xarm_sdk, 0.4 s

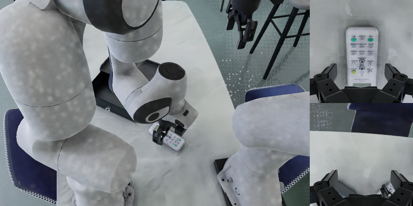R 326 -228 319, -1 -1 -100, -100 -3 1, 85. L 182 -3 28, 0 -1 -100, -70 71 0, 78. Camera -245 110 816, 58 -9 -81, -15 -99 0
right.set_servo_cartesian([326.4, -228.5, 318.7, 179.7, -0.7, -88.4])
right.set_gripper_position(849)
left.set_servo_cartesian([181.6, -3.0, 28.1, -179.8, -0.2, -135.3])
left.set_gripper_position(778)

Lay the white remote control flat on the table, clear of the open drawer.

left.set_servo_cartesian([190.4, 1.3, 93.8, -180.0, 0.1, -135.4])
left.set_gripper_position(850)
